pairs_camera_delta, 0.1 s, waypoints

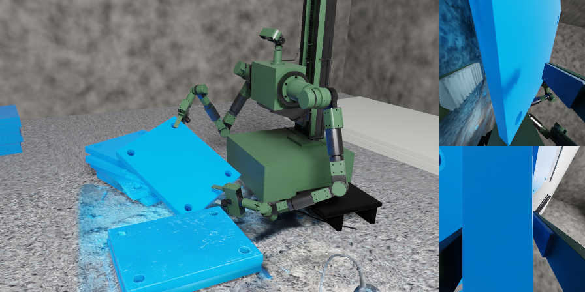R -239 -97 2129, -31 80 -51, 14 -49 -86, 49. L -15 238 1893, -76 -14 63, -19 -89 -42, 83. Camera 965, 0 -94 -34

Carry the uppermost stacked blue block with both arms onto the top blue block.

R: position x=-1 y=-3 z=-2 rotation rx=-1.2 ry=-0.6 rz=+0.7 grip=-46 | L: position x=+2 y=+6 z=-2 rotation rx=-0.5 ry=-0.8 rz=-1.9 grip=-1
